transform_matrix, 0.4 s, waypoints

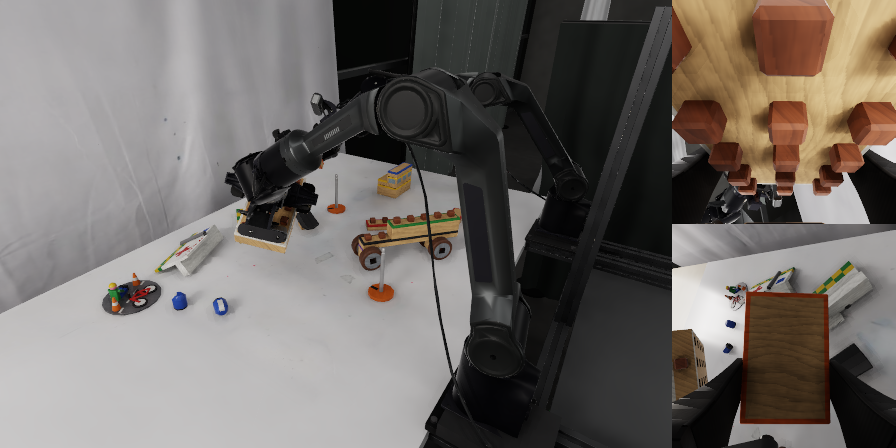R 532 -25 183, 36 72 -59, 32 -69 -65, 63. L 459 179 178, 53 -70 -48, 85 48 23, 95. Camera -47 715 497, 50 -73 -47, -83 -56 0
right matrix: 0.875 0.322 0.361 0.532 -0.046 -0.687 0.725 -0.025 0.482 -0.651 -0.586 0.183; gripper: 0.063
left matrix: -0.068 0.847 0.527 0.459 0.531 0.478 -0.700 0.179 -0.845 0.233 -0.482 0.178; gripper: 0.095

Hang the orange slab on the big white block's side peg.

right matrix: 0.835 0.460 0.302 0.483 -0.074 -0.450 0.890 0.068 0.546 -0.765 -0.342 0.210; gripper: 0.022
left gripper: 0.055
